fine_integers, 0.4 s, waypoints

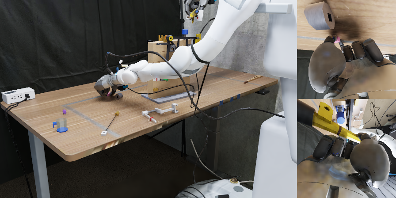R 456 -73 414, -19 37 -91, -69 -71 -14, 18, tips -77 -150 221, -76 -177 223, -38 -138 130, -17 -140 127, 0 -149 119. L 736 256 9, 28 -31 -91, 76 65 1, 10, tips -51 160 215, -52 180 217, -22 149 125, -2 151 121, 15 158 110. Camera -520 1135 496, 69 -64 -32, -68 -73 0
45607,-7324,41352,-26359,10158,4622,1830,-7703,-14957,22143,-7648,-17729,22320,-3843,-13754,12985,-1694,-13969,12729,0,-14904,11853,73596,25648,875,11438,24828,-2405,969,-5060,16045,21518,-5230,17989,21724,-2216,14872,12518,-185,15085,12148,1492,15830,11047

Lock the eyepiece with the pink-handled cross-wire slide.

45600,-7323,41350,-26365,10167,4636,0,-7741,-14872,22175,-7648,-17727,22319,-3843,-13754,12984,-1694,-13970,12728,0,-14904,11853,70600,21604,15019,14396,23441,-3248,0,-5060,16045,21518,-5263,18074,21752,-2217,14874,12514,-185,15085,12147,1489,15841,11036
